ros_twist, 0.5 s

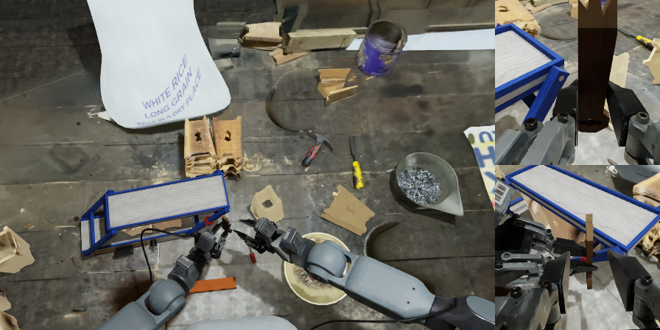R 420 -7 335, 50 71 -50, 82 -57 -1, 34. L 451 33 261, 77 -55 -34, -57 -82 3, 22. Camera 68 -4 1494, 43 -3 -90, -5 -100 1

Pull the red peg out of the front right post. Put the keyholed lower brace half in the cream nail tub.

right_twist: {linear: {x: 0.046, y: 0.066, z: -0.048}, angular: {x: 0.01, y: 0.01, z: 0.00}}
right_gripper: {position: 0.034}
left_twist: {linear: {x: 0.000, y: 0.000, z: 0.000}, angular: {x: 0.00, y: 0.00, z: 0.00}}
left_gripper: {position: 0.005}
